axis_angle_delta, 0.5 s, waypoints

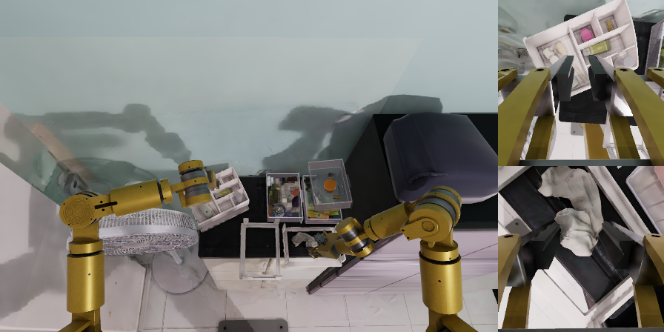R 400 -226 27, 30 19 -94, 77 -62 12, 44. L 547 186 253, 31 0 -95, 8 -100 3, 17. Camera 57 56 1273, 50 -2 -87, -1 -100 1

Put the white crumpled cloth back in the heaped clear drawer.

right position: 0.4 0.0 9.0; rotation: -0.98 -0.04 -0.22 1.5; gripper: 4.0
left position: 0.0 0.0 0.0; gripper: 1.6
